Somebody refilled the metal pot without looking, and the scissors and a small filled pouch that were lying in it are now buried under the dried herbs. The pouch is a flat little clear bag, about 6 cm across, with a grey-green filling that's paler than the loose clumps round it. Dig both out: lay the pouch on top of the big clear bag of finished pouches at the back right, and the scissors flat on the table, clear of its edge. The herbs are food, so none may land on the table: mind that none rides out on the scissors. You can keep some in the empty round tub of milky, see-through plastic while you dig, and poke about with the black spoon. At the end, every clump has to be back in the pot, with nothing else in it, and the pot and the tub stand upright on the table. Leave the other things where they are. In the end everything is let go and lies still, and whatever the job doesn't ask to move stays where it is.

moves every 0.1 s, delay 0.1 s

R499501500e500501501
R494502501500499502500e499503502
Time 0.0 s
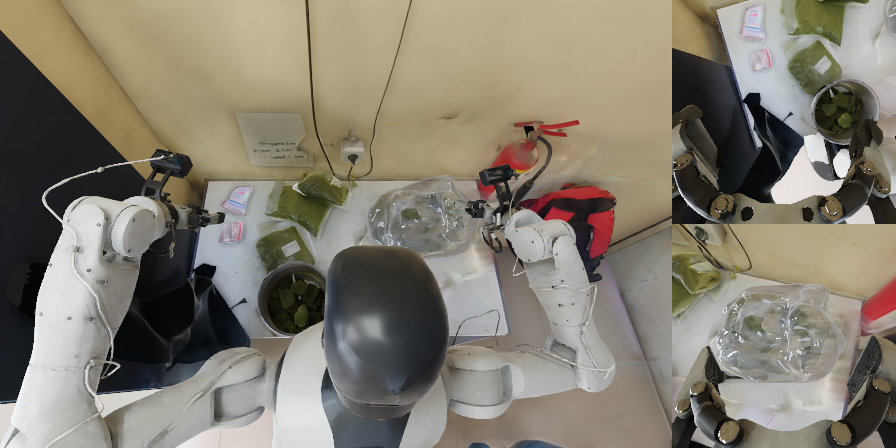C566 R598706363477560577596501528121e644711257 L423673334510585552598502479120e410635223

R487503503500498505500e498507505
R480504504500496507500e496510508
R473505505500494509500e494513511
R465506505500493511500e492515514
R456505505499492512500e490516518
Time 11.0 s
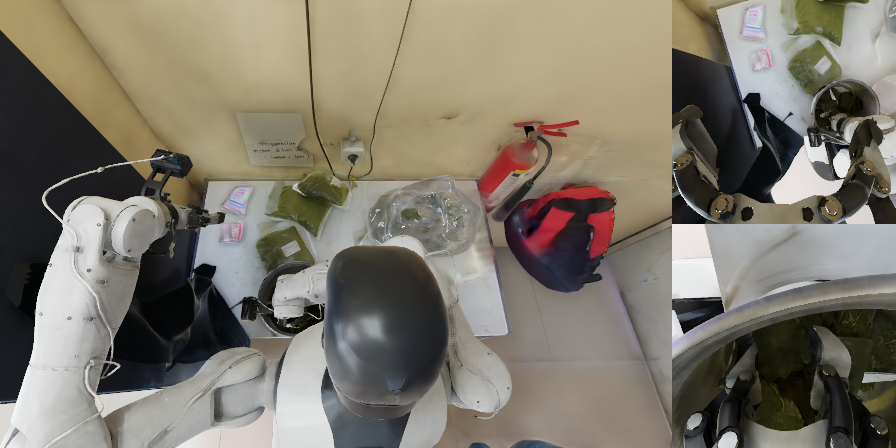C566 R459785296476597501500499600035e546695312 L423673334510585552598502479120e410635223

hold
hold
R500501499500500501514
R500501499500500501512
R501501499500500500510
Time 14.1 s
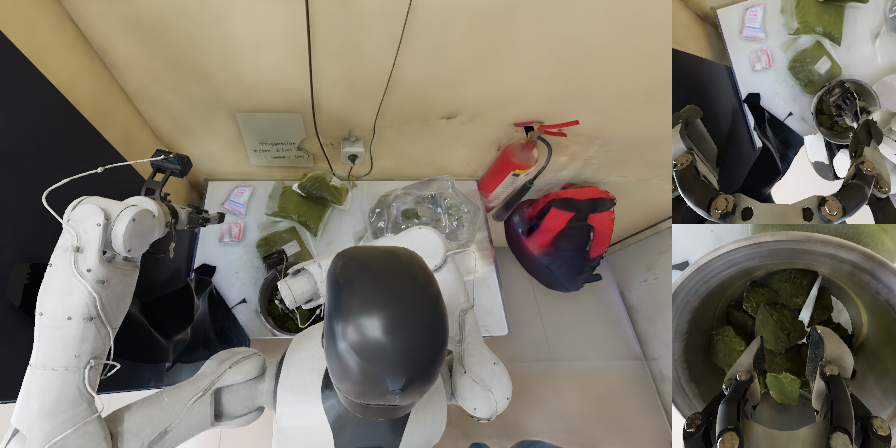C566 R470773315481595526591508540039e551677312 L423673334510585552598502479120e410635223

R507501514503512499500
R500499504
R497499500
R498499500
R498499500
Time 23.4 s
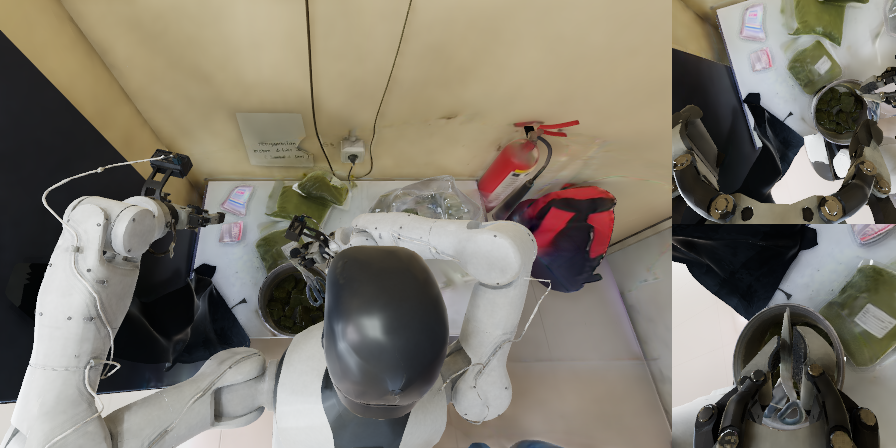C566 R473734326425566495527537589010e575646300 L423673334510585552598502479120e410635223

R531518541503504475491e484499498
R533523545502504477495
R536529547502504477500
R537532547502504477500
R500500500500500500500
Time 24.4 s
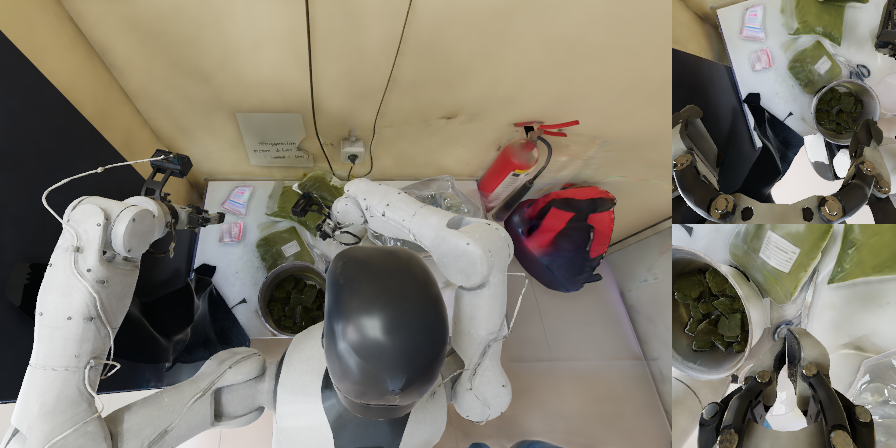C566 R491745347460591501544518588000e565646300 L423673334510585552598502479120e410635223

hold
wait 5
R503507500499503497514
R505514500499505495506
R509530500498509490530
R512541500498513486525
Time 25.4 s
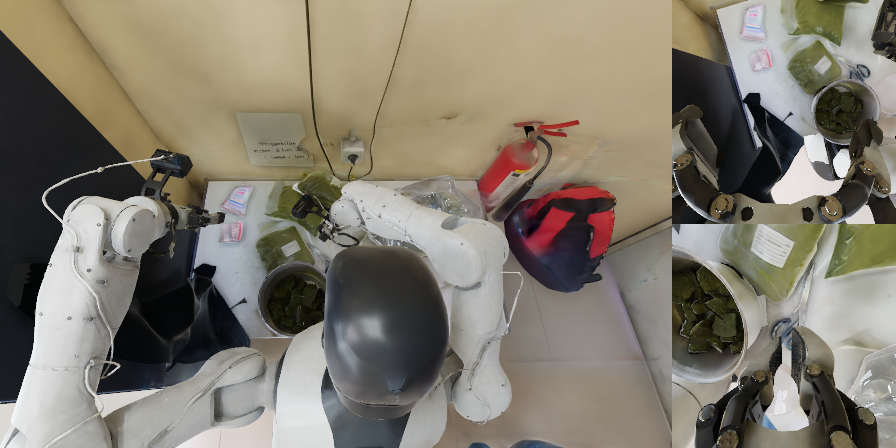C566 R494751348467594503552515584013e562649301 L423673334510585552598502479120e410635223

R511550498497512487535e483526515
R509553497497511489520e488532519
R504553495497507493511
R500550494498502497500
R499544496e499533516
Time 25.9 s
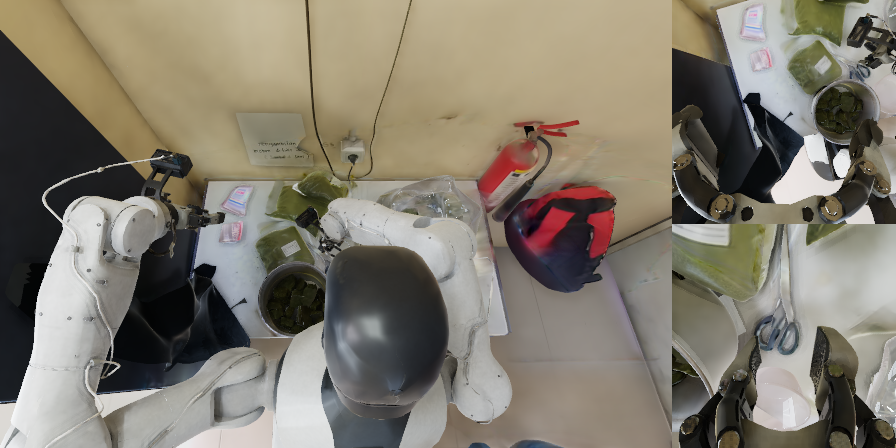C566 R497776347483598504566508575047e555661308 L423673334510585552598502479120e410635223

R500540496e504533516
R497529495
R498519497
R499508501
R500503500e504505503
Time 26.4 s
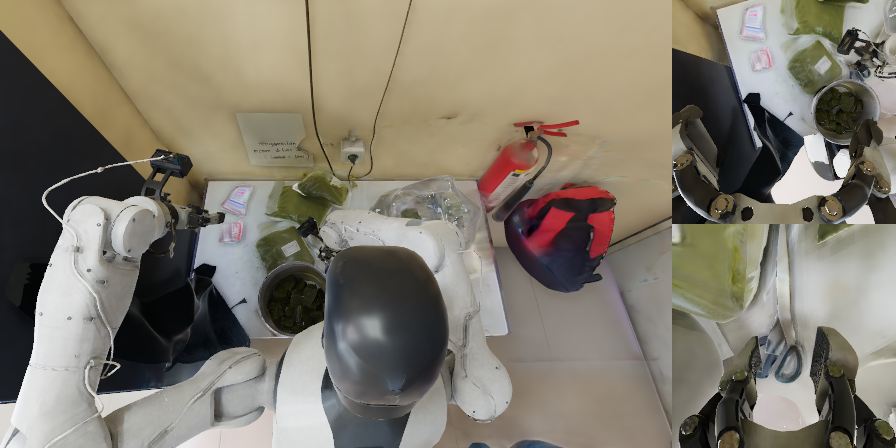C566 R497789346484599503566509575047e555672312 L423673334510585552598502479120e410635223

Re504503502
hold
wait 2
R500502500
R499505499
R499507499
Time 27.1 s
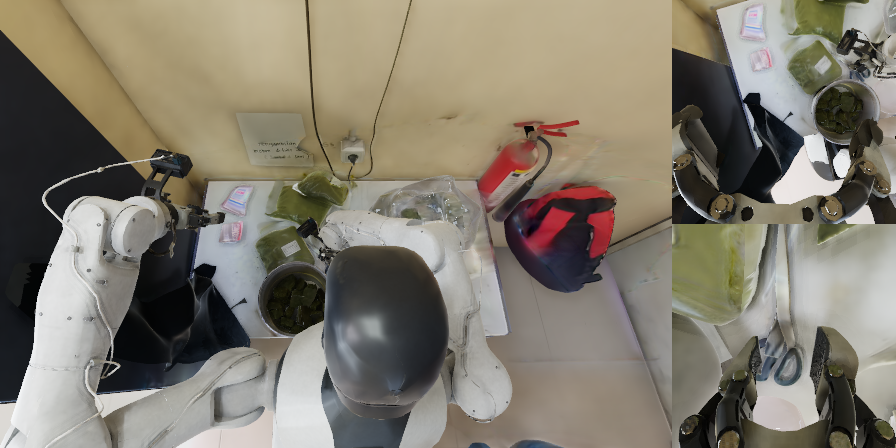C566 R497790346484599503566508574047e556674313 L423673334510585552598502479120e410635223

R500507500
R500507500e507511505
R499507500e509513506
R498507498
R498507499
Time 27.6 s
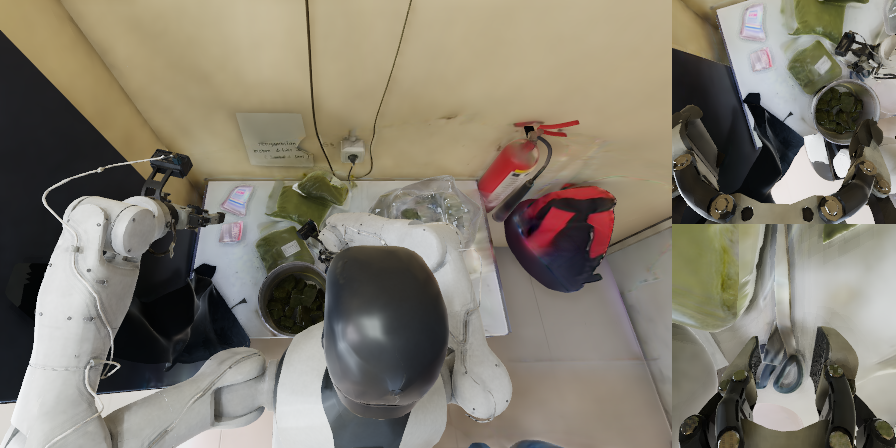C566 R496793345484599503566508575047e557677314 L423673334510585552598502479120e410635223

R499507501
R500507501
R500507500e504510503
R500508500e505511504
R498507499
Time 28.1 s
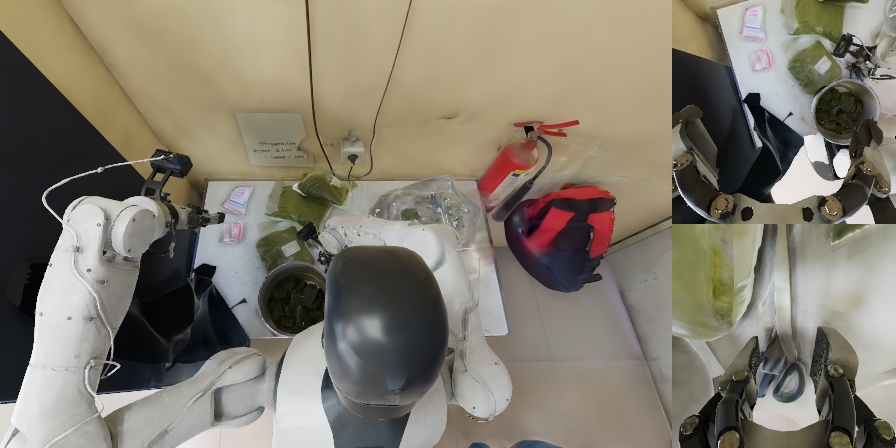C566 R496797345484599504566508575047e558681315 L423673334510585552598502479120e410635223

R499506499
R500503501501500500460
R500500500500500500460
R500500500500500500465
R501500501500500500483
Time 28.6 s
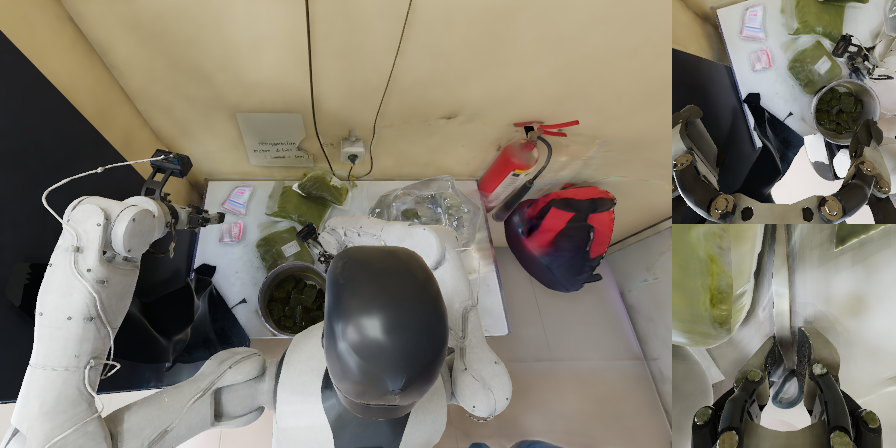C566 R496797345483598504566508574014e558682316 L423673334510585552598502479120e410635223

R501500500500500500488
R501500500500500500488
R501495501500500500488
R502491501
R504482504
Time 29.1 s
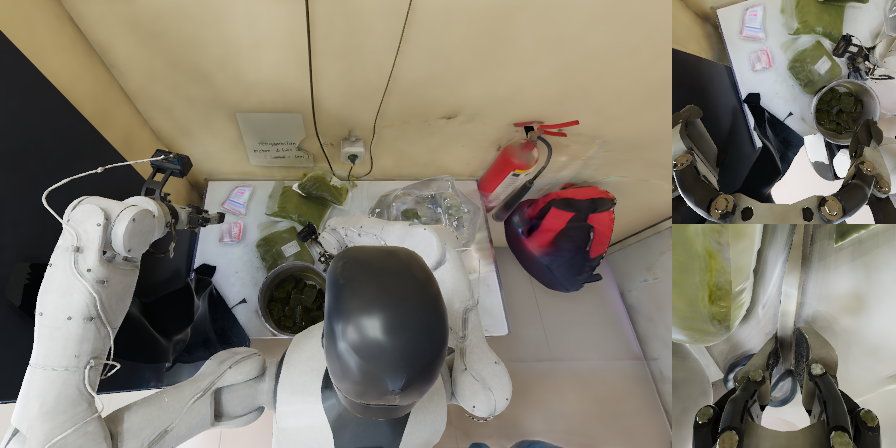C566 R496796345483599504566508574014e559681316 L423673334510585552598502479120e410635223

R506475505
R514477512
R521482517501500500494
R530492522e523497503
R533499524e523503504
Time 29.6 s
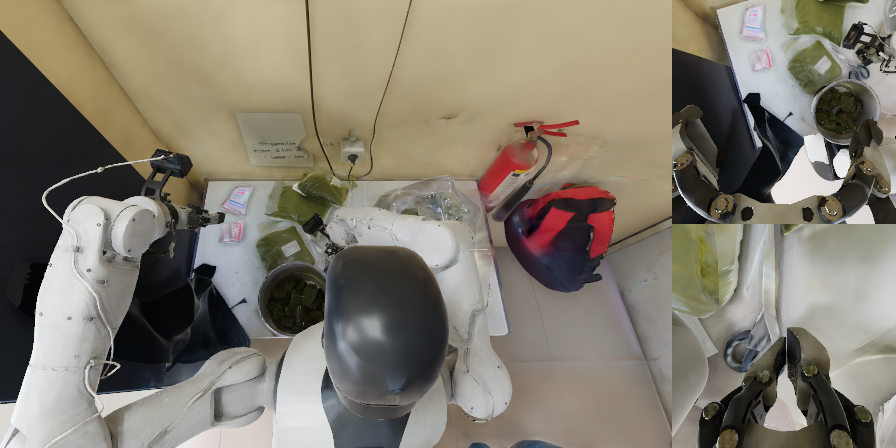C566 R505787351484599504566508575000e564675315 L423673334510585552598502479120e410635223

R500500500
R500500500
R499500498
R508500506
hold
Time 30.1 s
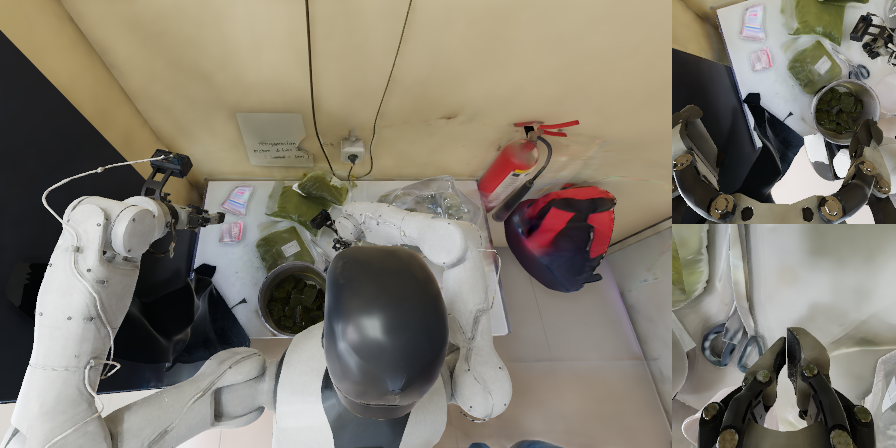C566 R508788353483599504566508574000e568676316 L423673334510585552598502479120e410635223

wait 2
R500500497500501500514
R500500493499503499506
R500500485498507498520
R500500479498509498515
R500501472498511498532
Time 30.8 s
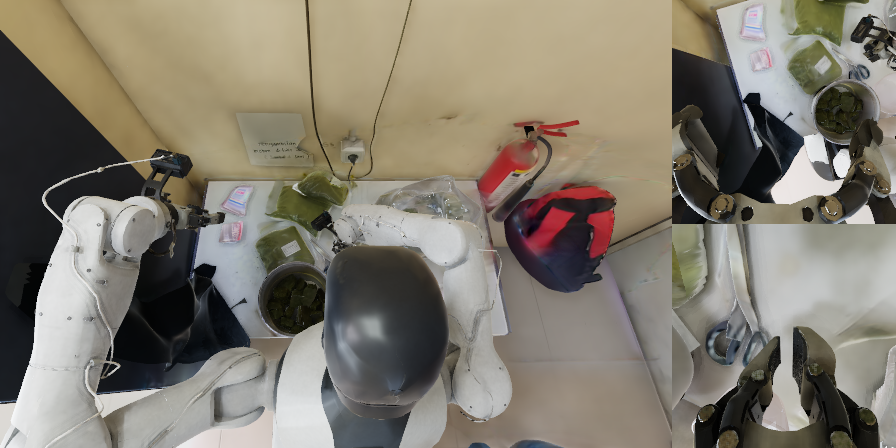C566 R508788348486599504573508568020e569675316 L423673334510585552598502479120e410635223

R501501471497513497523
R500501471497512497534
R500501474498510497523
R500500481498507498516
R499500488499505499505
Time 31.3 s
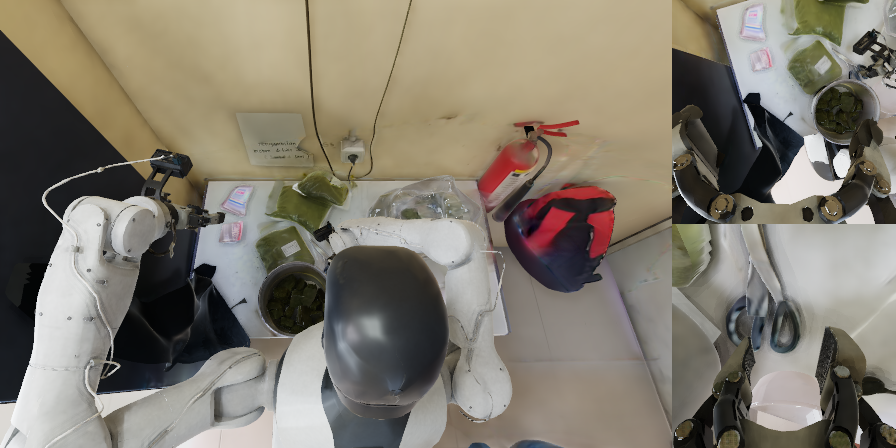C566 R509789335492600501585506552062e569674315 L423673334510585552598502479120e410635223

R500500496
R500500497
hold
hold
hold
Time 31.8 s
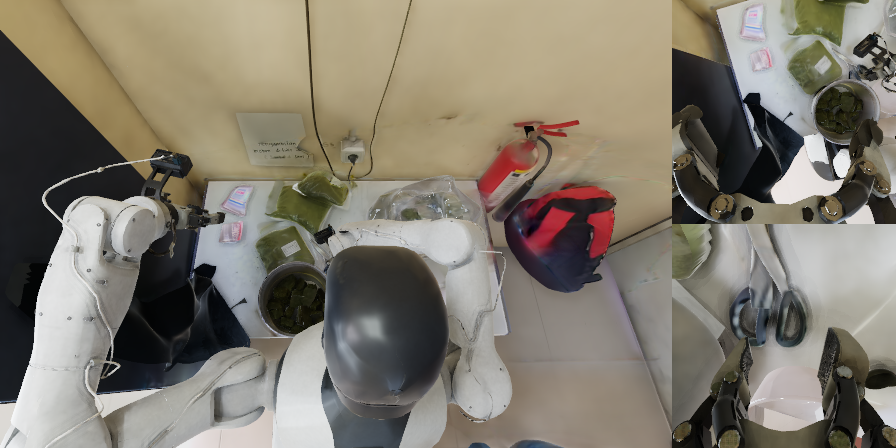C566 R509789334493600502587506550064e570674316 L423673334510585552598502479120e410635223

hold
R499502500
R499505500
R499507500
R499508500
R500508500
R500508500
R499508500
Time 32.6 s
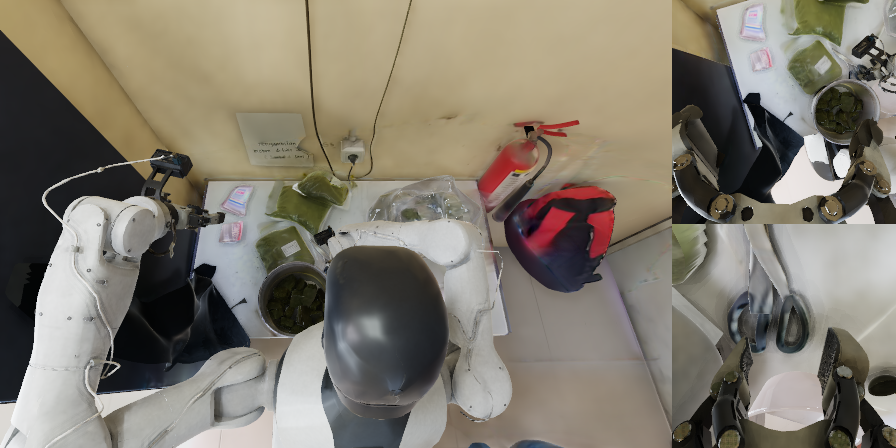C566 R508792334492600502587506549064e569676316 L423673334510585552598502479120e410635223

R499508500
R499508500
R499508500
R499508500
R499508500
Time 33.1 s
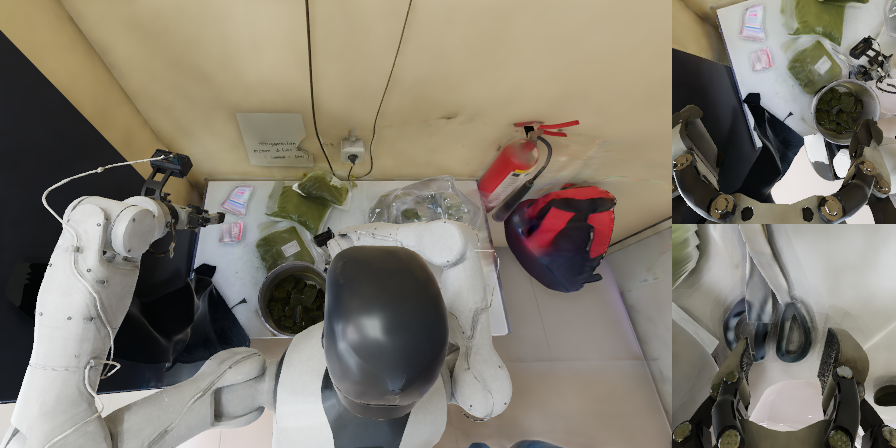C566 R508796333492600502587506549064e568678317 L423673334510585552598502479120e410635223

R500508500
R499508500
R499506500
R499503501
R500500500
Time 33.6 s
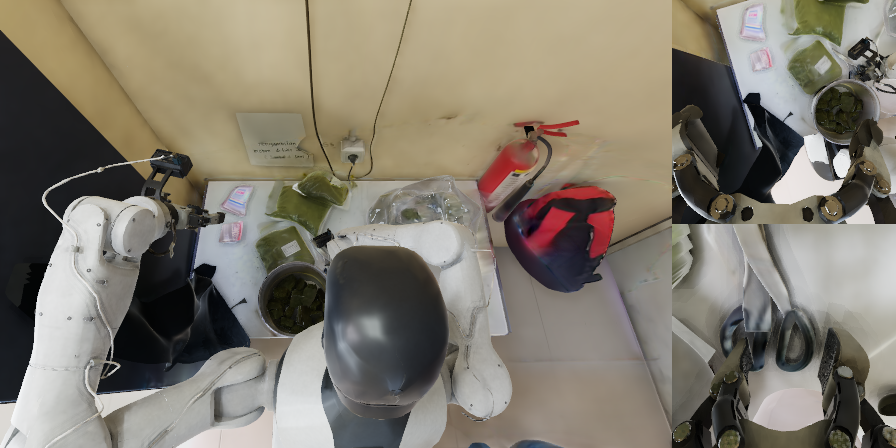C566 R507798334492600502587506549064e567680317 L423673334510585552598502479120e410635223

hold
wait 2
R500500500500500500460
R500500500500500500460
R500501500500500500460
R500501500500500500460
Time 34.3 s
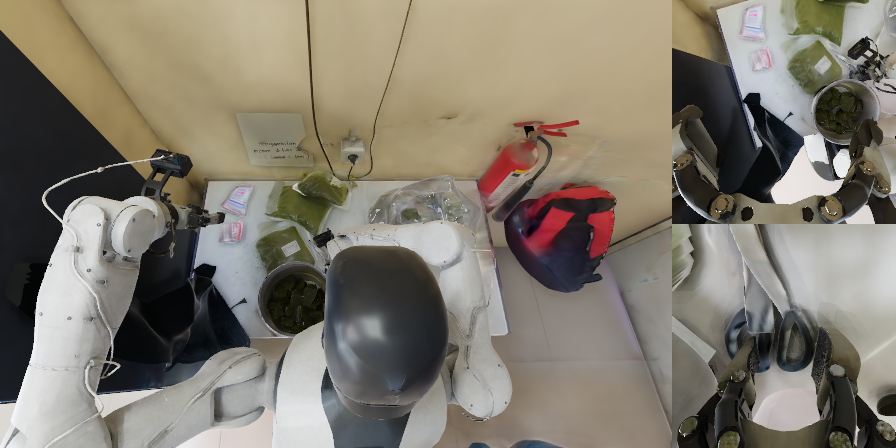C566 R507798334492600502587506549051e567680317 L423673334510585552598502479120e410635223

R500501500500500500460
R500501499500500500460
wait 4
R500498500
R501496500499500500490
R504491501498500499490
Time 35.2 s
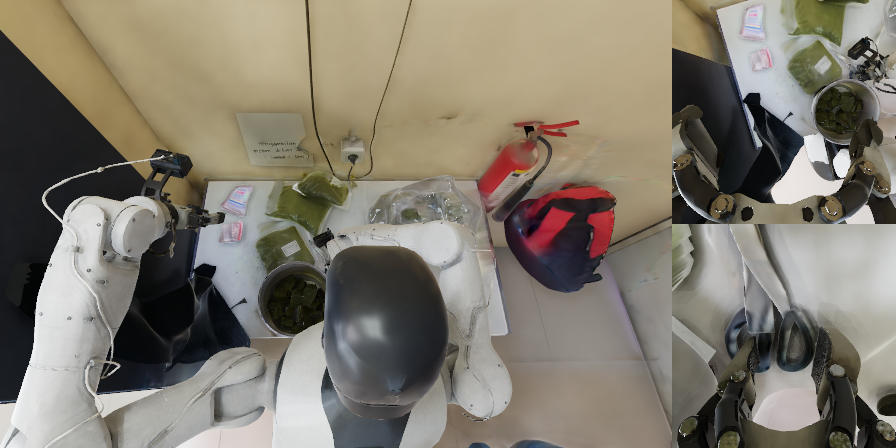C566 R507797334492600501587506550051e568679317 L423673334510585552598502479120e410635223

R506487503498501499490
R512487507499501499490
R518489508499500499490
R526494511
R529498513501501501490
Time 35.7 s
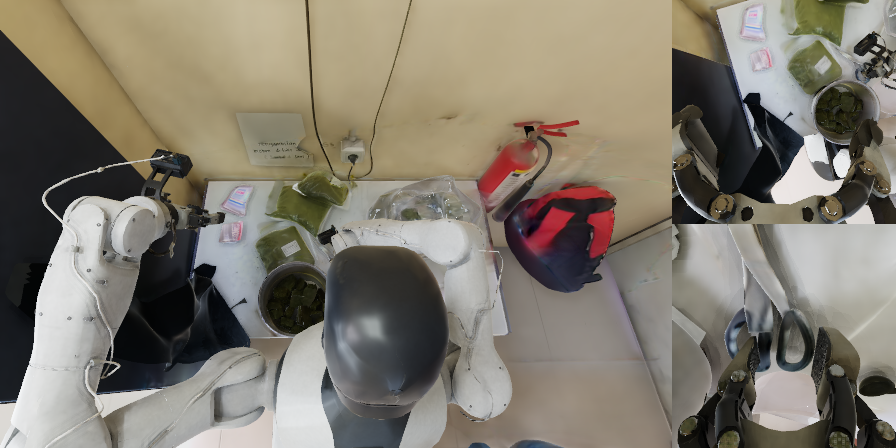C566 R514793336494600498586506550050e571676316 L423673334510585552598502479120e410635223

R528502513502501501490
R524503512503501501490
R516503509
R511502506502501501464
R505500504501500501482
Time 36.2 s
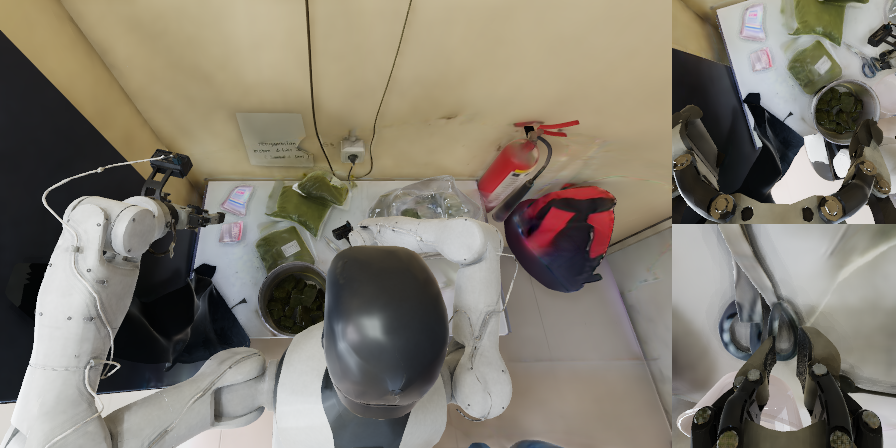C566 R525795340492600501587506549005e578675316 L423673334510585552598502479120e410635223

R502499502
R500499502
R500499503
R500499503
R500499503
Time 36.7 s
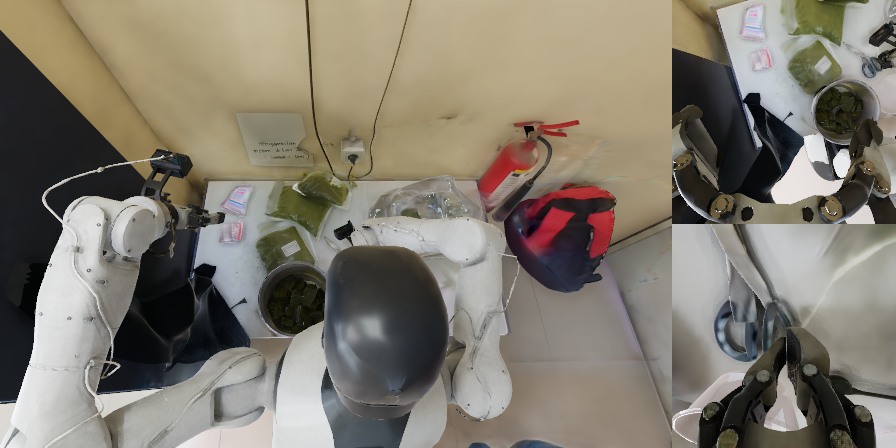C566 R525795340492600501587506550000e579674316 L423673334510585552598502479120e410635223

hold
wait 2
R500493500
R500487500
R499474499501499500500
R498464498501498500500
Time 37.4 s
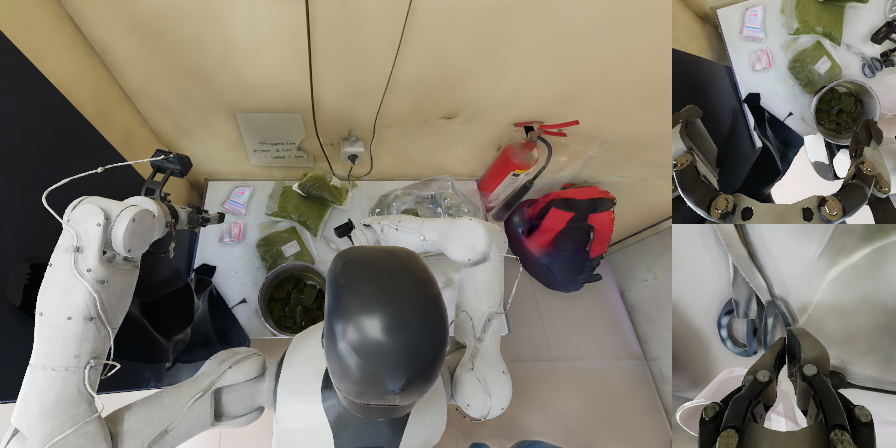C566 R525790340492600502586506550000e581670314 L423673334510585552598502479120e410635223

R493457495504493503514
R489455492507488504509
R484455486510480506517
R479456484512475507510
R475462478511474508520
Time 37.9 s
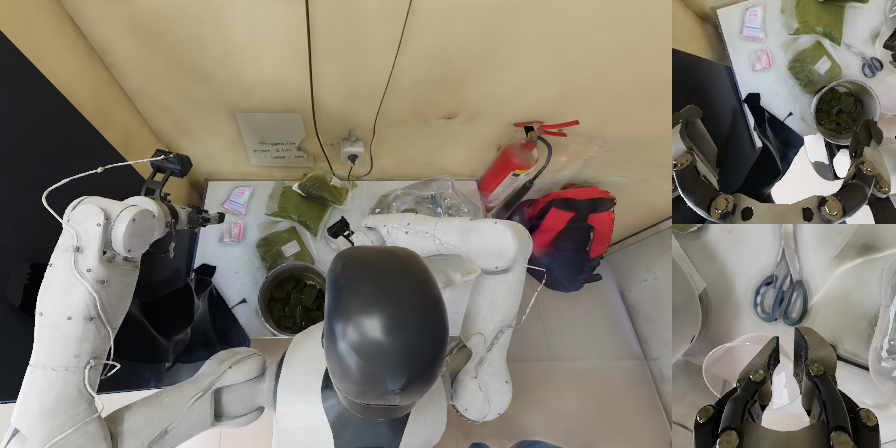C566 R519768336483598511569504572018e584656307 L423673334510585552598502479120e410635223

R471467474510474508515
R465477466508475509528
R458485461506475509521
R454496456504475509532
R451502454504476509522
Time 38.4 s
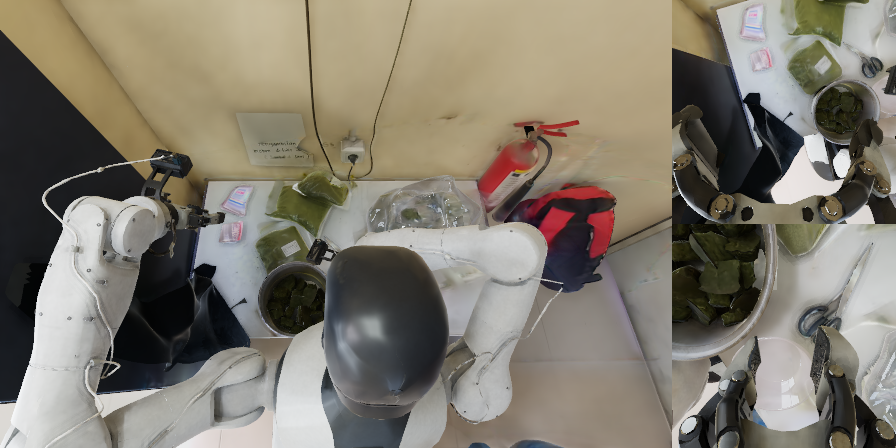C566 R500758321462591513531499595057e583650303 L423673334510585552598502479120e410635223

R455510455503480507527
R459513458502483505516
R471512469501489503511
R480509480501493503500e484512507
R491505491500497502500e494508505
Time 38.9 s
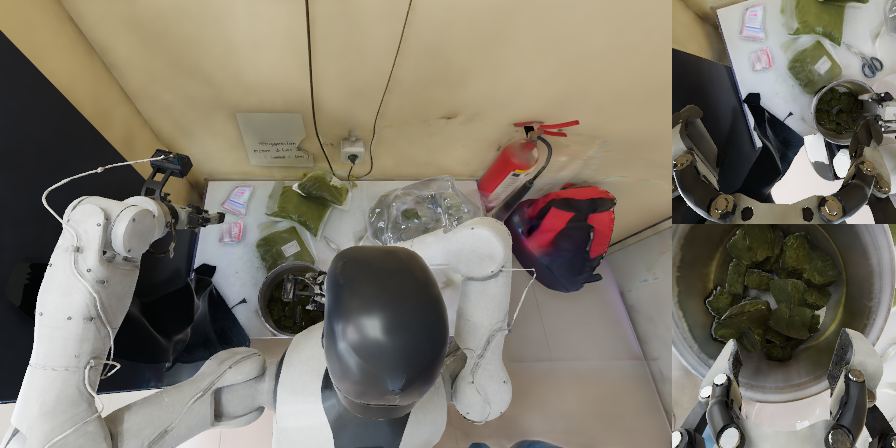C566 R482762305451587506506496600084e572653306 L423673334510585552598502479120e410635223

R497502495
hold
hold
R499501500500504499500
R499502500499508498500
R499504500498515495500
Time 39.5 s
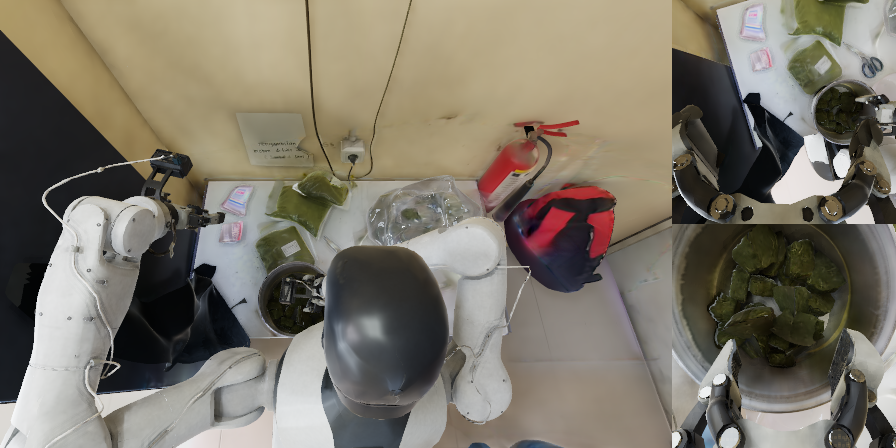C566 R481763304452587508511497599085e569655307 L423673334510585552598502479120e410635223

R500506502497521493500
R499506501497525492500
R499506502497527492500
R497506501496527492494
R497507501496528492494
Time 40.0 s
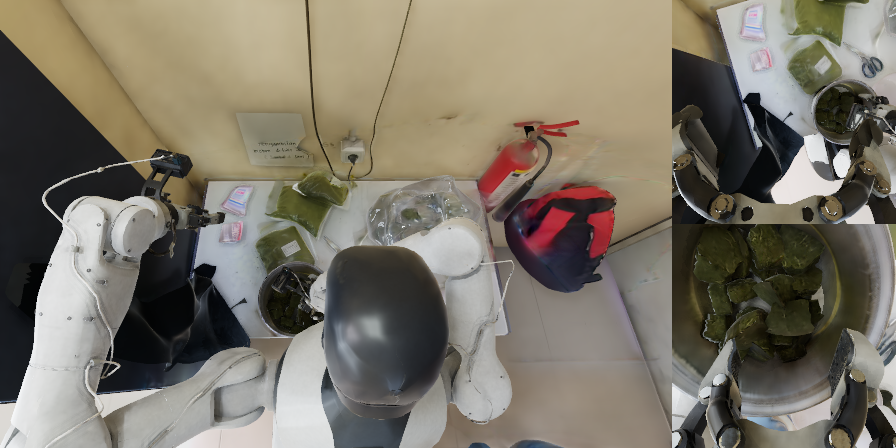C566 R482766306473594521554497584084e561659308 L423673334510585552598502479120e410635223

R498508501496527492494
R497509501496526492500e473512497
R498514501497520494500e474508495
R499518503500514496500
R502518503500508497500
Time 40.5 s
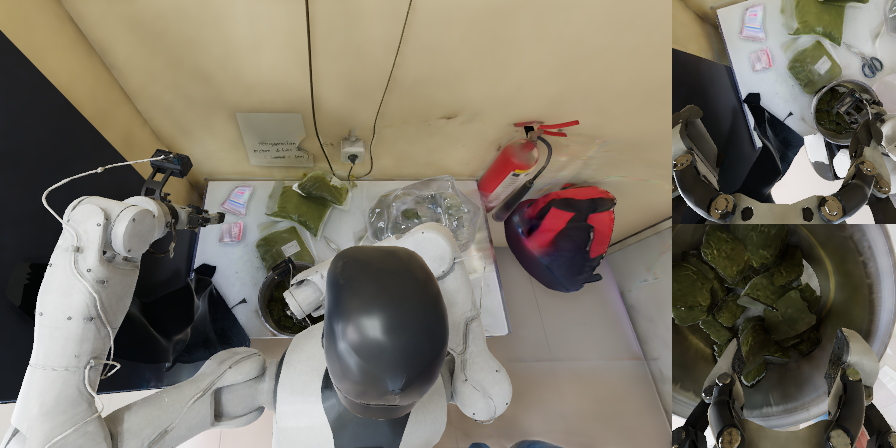C566 R482772308494597524583492555078e550665308 L423673334510585552598502479120e410635223

R501516500499503499500e486498493
R501509500e490493492
R502502504
R501499502
hold
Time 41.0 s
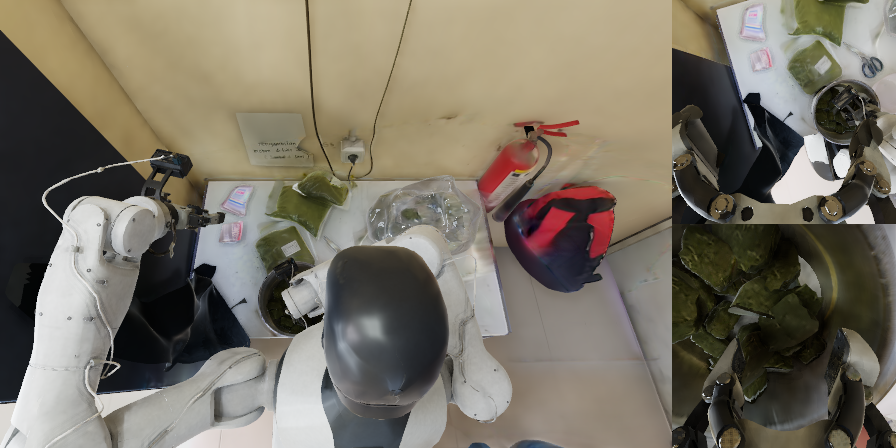C566 R482776307495597523584492553078e546666306 L423673334510585552598502479120e410635223

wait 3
R501503501
R501506501
R501507500e491494492
R500507500e489492491
R501506504
R501507503
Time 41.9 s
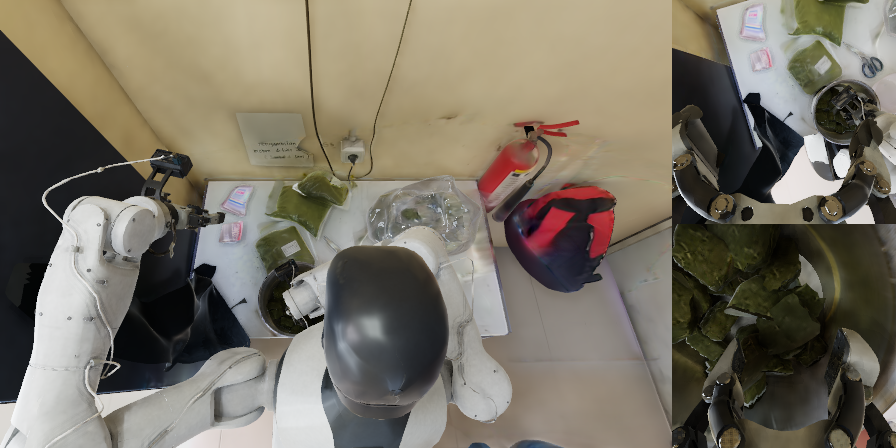C566 R483778308495597523584491553078e544665305 L423673334510585552598502479120e410635223

R500507501
R500508500
R500508501e494501497
R501508500e494501497
R501506502
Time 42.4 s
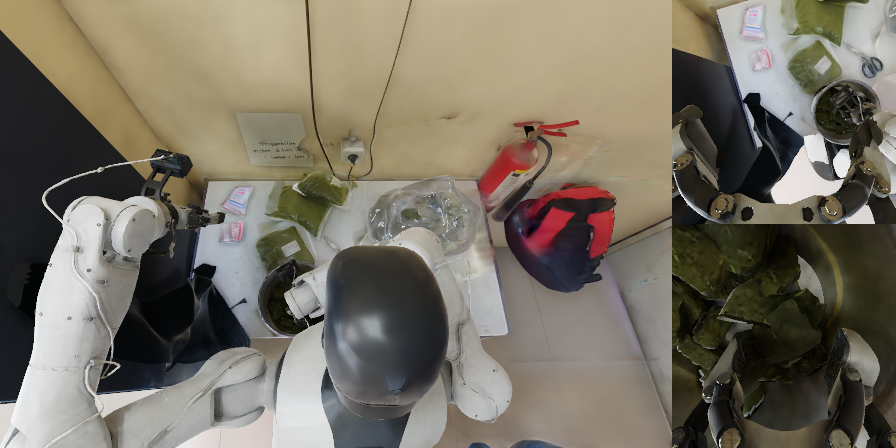C566 R483782308495597523584492553078e542666304 L423673334510585552598502479120e410635223

R500506502
R500507500
R500508500
R500508500
R500508501
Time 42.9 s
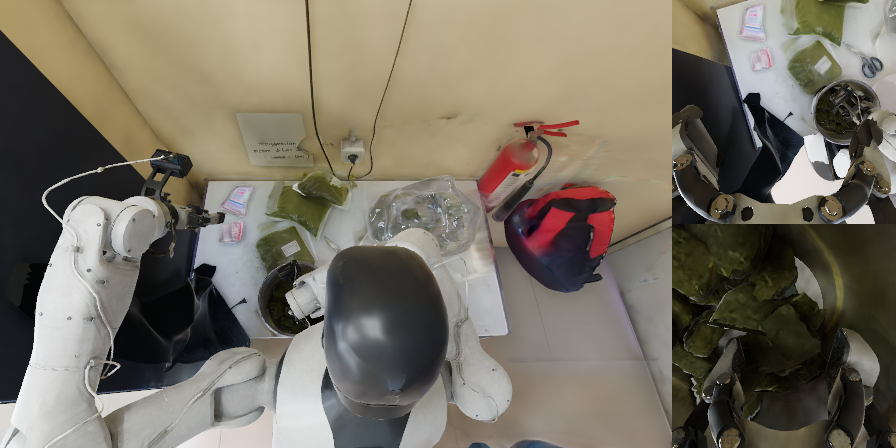C566 R484785309495597523584491553078e541667304 L423673334510585552598502479120e410635223

R500508501
R500506500
R500503500500500500460
R499501500500500500460e502505503
R499501500500500500460e502505503
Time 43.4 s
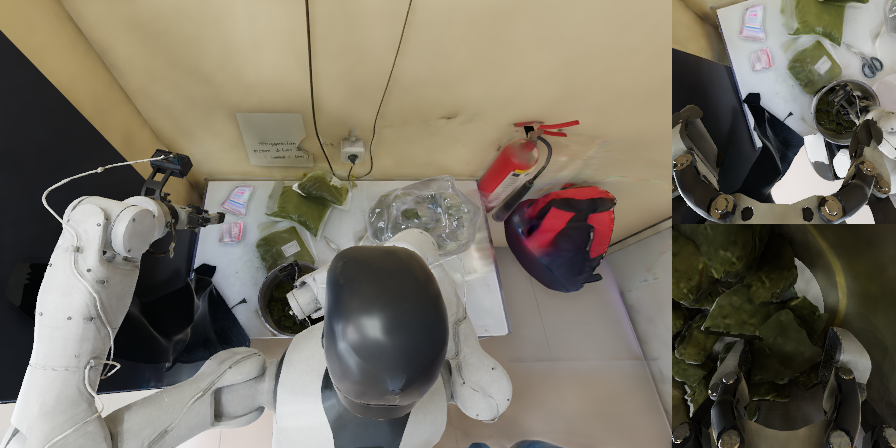C566 R484787309496597523584491553055e541669305 L423673334510585552598502479120e410635223

R498501499500500500460
R499500500500500500460
R499500500500500500460
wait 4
R500494500
R500489499
